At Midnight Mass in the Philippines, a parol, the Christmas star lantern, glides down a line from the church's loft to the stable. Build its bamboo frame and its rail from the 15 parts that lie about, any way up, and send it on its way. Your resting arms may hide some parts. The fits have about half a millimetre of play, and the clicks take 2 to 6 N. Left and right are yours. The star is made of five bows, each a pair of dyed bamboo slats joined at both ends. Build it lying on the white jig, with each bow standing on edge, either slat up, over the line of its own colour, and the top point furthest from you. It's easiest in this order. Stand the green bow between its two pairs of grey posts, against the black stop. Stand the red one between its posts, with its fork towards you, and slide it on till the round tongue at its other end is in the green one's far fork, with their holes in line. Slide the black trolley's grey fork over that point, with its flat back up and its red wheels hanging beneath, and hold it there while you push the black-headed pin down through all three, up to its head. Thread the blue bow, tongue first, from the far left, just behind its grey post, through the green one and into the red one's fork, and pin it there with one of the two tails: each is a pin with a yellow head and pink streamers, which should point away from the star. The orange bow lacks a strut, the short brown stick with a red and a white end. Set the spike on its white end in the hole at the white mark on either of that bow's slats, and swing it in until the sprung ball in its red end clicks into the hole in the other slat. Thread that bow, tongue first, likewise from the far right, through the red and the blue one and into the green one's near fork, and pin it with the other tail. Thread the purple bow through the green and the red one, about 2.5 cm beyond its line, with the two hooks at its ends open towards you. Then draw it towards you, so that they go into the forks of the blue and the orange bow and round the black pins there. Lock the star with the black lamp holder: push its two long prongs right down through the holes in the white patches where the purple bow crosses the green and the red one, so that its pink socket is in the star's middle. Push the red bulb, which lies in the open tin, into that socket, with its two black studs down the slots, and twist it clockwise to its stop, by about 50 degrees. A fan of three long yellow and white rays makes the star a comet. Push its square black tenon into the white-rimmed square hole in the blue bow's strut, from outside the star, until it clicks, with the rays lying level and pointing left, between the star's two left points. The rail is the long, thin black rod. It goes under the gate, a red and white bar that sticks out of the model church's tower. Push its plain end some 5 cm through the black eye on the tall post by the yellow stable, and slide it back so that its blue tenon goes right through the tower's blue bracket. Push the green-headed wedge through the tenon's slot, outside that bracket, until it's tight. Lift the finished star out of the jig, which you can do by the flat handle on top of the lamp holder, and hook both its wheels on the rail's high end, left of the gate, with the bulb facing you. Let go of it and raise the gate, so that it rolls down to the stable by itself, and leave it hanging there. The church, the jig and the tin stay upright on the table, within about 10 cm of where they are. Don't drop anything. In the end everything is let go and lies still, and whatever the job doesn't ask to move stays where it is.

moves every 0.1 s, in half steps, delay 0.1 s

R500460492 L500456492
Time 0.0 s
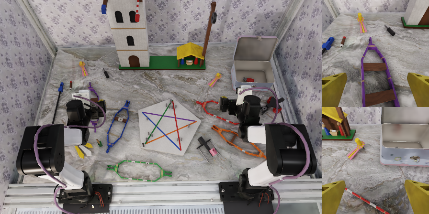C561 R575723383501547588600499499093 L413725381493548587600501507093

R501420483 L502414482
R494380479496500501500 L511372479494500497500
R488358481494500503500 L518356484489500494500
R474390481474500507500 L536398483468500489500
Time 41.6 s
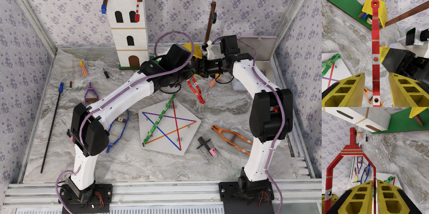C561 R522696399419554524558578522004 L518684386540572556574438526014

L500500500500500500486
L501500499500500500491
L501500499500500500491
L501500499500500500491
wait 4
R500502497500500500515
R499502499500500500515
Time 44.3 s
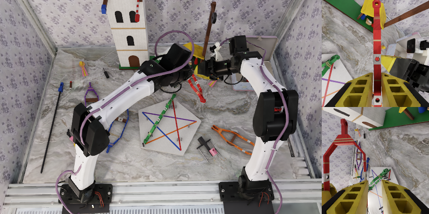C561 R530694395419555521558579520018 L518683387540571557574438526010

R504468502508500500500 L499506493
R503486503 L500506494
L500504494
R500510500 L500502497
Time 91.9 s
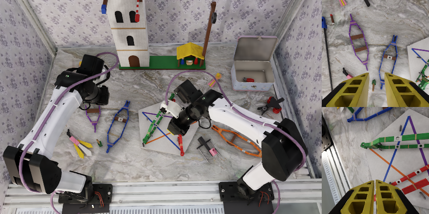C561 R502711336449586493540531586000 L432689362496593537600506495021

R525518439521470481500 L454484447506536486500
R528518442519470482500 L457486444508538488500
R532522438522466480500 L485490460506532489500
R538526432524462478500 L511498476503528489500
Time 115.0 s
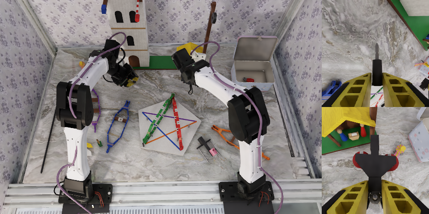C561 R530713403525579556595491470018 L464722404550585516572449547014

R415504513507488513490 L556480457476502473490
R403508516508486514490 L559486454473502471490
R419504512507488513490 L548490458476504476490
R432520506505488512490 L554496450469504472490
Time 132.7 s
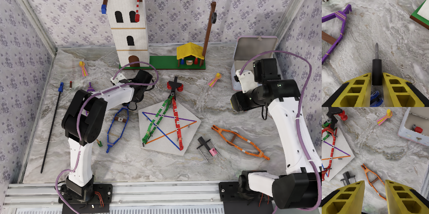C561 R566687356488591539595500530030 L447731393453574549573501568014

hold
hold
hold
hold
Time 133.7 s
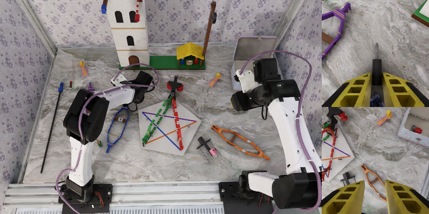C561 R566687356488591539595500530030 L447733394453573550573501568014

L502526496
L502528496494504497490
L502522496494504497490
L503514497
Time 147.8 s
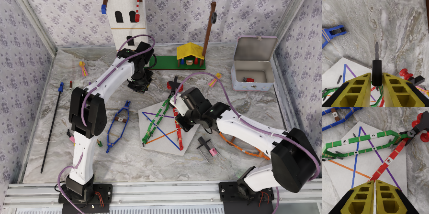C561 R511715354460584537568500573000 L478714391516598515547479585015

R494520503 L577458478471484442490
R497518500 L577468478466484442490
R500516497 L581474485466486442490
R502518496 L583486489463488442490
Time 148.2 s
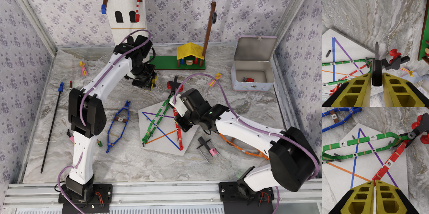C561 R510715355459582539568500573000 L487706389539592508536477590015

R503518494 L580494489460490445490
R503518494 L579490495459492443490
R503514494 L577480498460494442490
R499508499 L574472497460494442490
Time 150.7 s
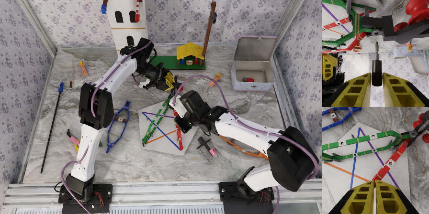C561 R510717355459582540568499573000 L507707388580558482522500597015

R503502497
R503504497
R503502497
R503502497 L499504499
R503502497 L497506500
R503502497 L497508500
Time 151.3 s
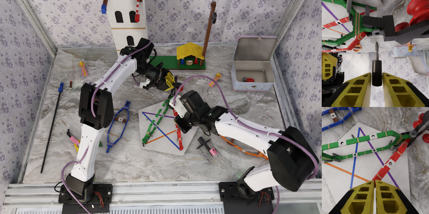C561 R510717355459582540568499573000 L507707388580557481522501597015

R503502497 L496508501
L496508501
R501502499 L496508504504500502490
L496508504
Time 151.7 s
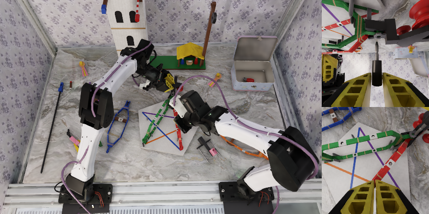C561 R510717355459582540568499573000 L507708388580557481522502597015

L494506505
L494504505
L495498507506500500490
L496498504506500500490
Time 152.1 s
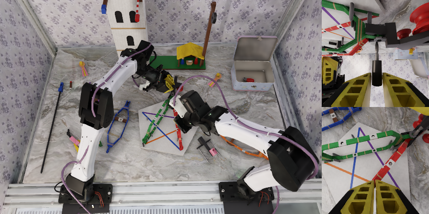C561 R510717355459582540568499573000 L506709388580557481522502598015

L496498504
L496498504
L496498504
L497498503
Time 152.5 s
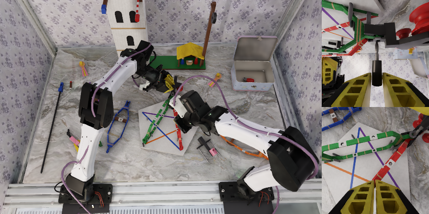C561 R510717355459582540568499573000 L506710388580557481522501598015

L497498503
L497498503
L497498503
L496498501
L496498501
L496498501
L497496503
L497498503
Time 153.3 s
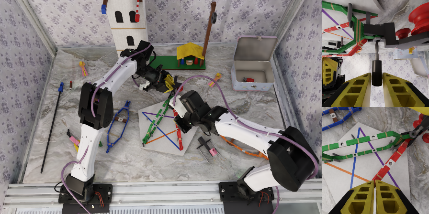C561 R510717355459582540568499573000 L506710388580557481522501597015

hold
L497498503503498503490
L497500503506496503490
hold
L503490500
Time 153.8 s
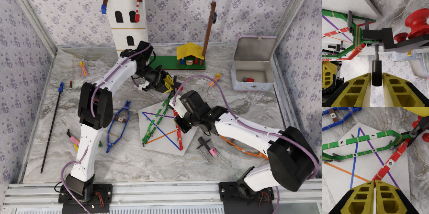C561 R510717355459582540568499573000 L505711389579559483522499598015

L504486502
L504488499
L504488499
L503488500
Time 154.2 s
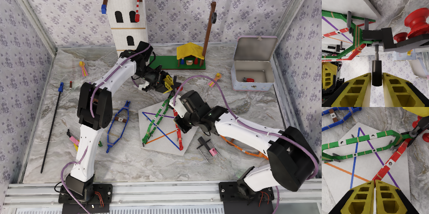C561 R510717355459582540568499573000 L505711389579559484521498598015

L503492500
L504494499
L504496499
L504496499
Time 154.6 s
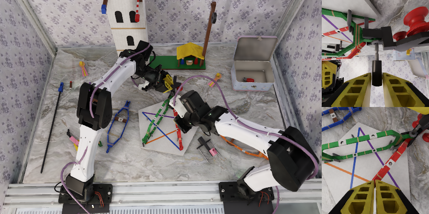C561 R510717355459582540568499573000 L505710389579560485520498598015

L501496499
L501498499
L501498499
L503498497
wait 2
L501500499497502497490
L503502497494504497490
L503504497494504497490
L504506496494504497490
L503512497494504497490
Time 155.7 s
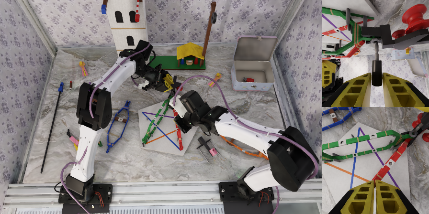C561 R510717355459582540568499573000 L505709389579559485520497598015

L504516496494504497490
L504518496494504497490
L503520494494504497490
L503522494493504498490
L503522494493504498490
L503520494493504498490
L503520494493504498490
L503520494493504498490
L503520494493504498490
L503520494493504498490
L503516497
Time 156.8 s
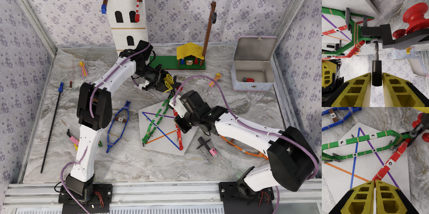C561 R510717355459582540568499573000 L506711389580558484521498598015

L501508499
hold
hold
hold
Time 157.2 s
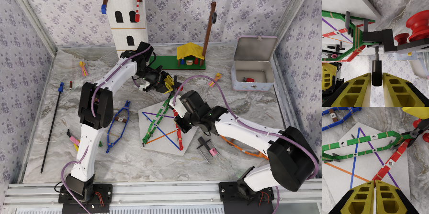C561 R510717355459582540568499573000 L506712389580558482522499597015

L500504500
L500510500
L500516500
L500522500
L501526499
L500532497500498503490
L497538497
L494542500498496507490
L493538501498496510490
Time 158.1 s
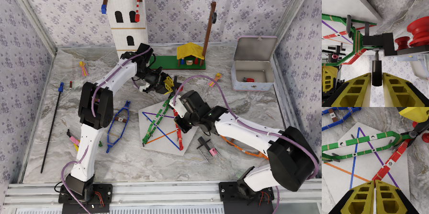C561 R510717355459582540569499573000 L506714388580557482522500597015

L493536501498496510490
L490542501497496511490
L489548500497494514490
L489548500497494514490
L489548500497494514490
L489544500497496514490
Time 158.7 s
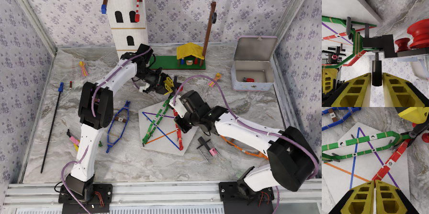C561 R510717355459582540569499573000 L506715388580557482522500597015

L489542500497496514490
L489538502498496513490
L491530502498496510490
L491524502498496510490
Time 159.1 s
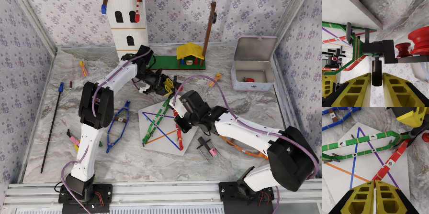C561 R510717355459582540569499573000 L506717388580558482522500597015

L491520502498496510490
L492514500497496508490
L492514500498498507490
L492514500498498507490
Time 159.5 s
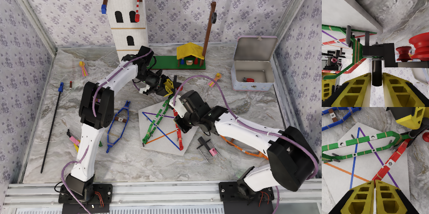C561 R510717355459582540569499573000 L506718388579558482522500598015

L493512498498498507490
L494512500498498507490
L494512500498498507490
L493512498498498507490
L493512498498498507490
L493512498498498507490
L493512498500498506490
L497504500500500503514
L503494500500500500513
L497490500500500500512
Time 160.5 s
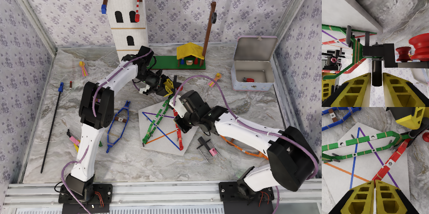C561 R510717355459582540569499573000 L505720389577562484520501598026

L497468497498504491500
L474452502498504491500
L455434504498504491500
L447426505499504490500
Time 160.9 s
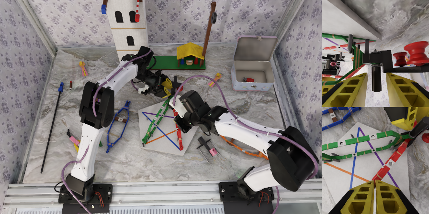C561 R510717355459582540569499573000 L501721390574565483519504598027

R501484499 L469422504504506483500
R500468500 L497426497505508479500
R500454500 L514432492507510478500
R498444504 L524432491507510478500
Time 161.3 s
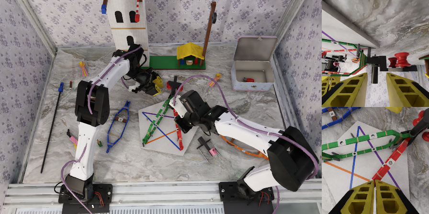C561 R512717354462584537569499573000 L494720392573566484516506598027

R494438508505500506500 L524430494508510476500
R488432514509500510500 L524430494508510476500
R487430515512500510500 L524436494507508478500
R485430516514498512500 L523444490504508478500
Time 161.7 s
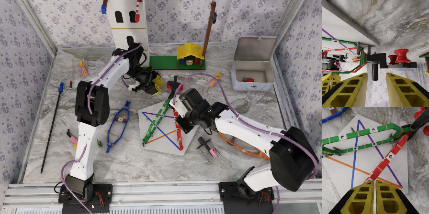C561 R513716352464587534569500573000 L494717392574566484518503598027

R485428516515500513500 L520454490501506480500
R485426519515500513500 L517458492501504483500
R484426518516500515500 L513464493502502487500
R485428519516500515500 L507472496502502493500
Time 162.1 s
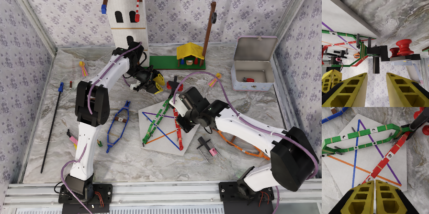C561 R513714352465588533569500573000 L496714391578560482521502598027

R485434519516500515500 L504480499
R485436519516500515500 L500490500
R482436519518498516500
R482436519518500516500
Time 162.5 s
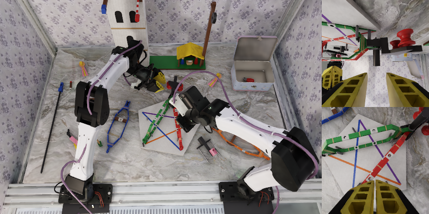C561 R513713352466588533569500573000 L497711391579559482521501598027

R481436520518500516500
R482442519516498515500
R487462515511500512500
R491484508505498506500
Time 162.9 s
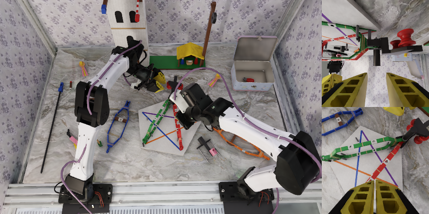C561 R512706354461584538569499573000 L497711391579559482521501598027

R491496505
R491498505
R493498504
R496498504
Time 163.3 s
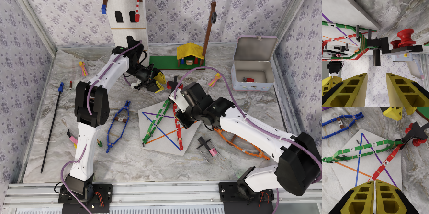C561 R511705354460583539568499573000 L497711391579559482521501598027

R497500503
hold
hold
hold
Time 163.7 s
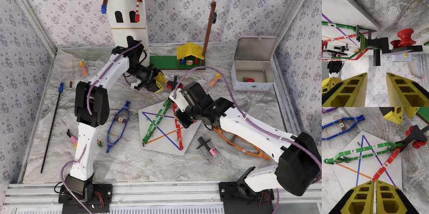C561 R510705354459582539568499573000 L497711391579559482521501598027

hold
hold
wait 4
R528494512497508497500 L493506498508504503540
R554486524496516496500 L486510494517508506540
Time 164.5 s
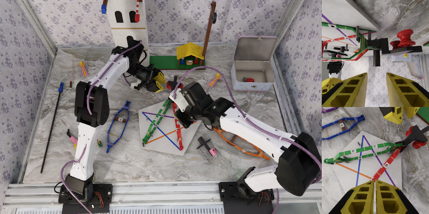C561 R511705354459582539568499573000 L497711391578560482522500598045

R578480532495522494500 L482514489522512509540
R567484517493516493500 L485516492518512508527
R573484503492516491500 L483520496521514508518
R578478496489516491500 L482526495522516509505
